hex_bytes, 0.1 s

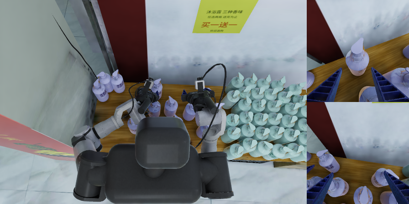R 223 1120 480, -13 60 79, 99 1 15, 103. L -3 1245 531, 32 61 72, 91 0 -41, 62. Camera 1474, 0 94 34, 100 0 0

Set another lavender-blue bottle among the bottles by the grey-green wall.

8008008008008008000007F97FD8A980080080064C
